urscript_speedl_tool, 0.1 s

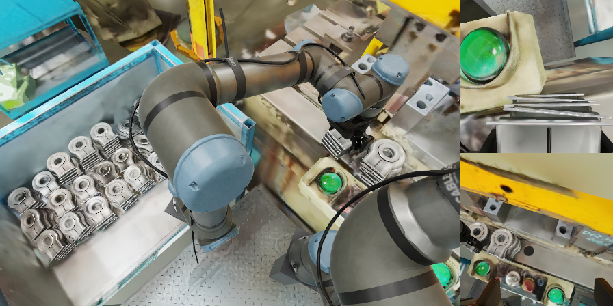R 547 235 127, 23 87 43, 88 0 -47, 88. L 358 749 435, -3 100 -2, -52 1 85, 85. Camera 1261, 1 89 46, 100 -1 0

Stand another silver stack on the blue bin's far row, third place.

speedl(in_tool([0.000, 0.000, 0.000, 0.00, 0.00, 0.00]), a=5) # right
rq_move(0) # right
speedl(in_tool([0.010, 0.009, -0.002, -0.01, 0.00, -0.07]), a=5) # left
rq_move(127) # left
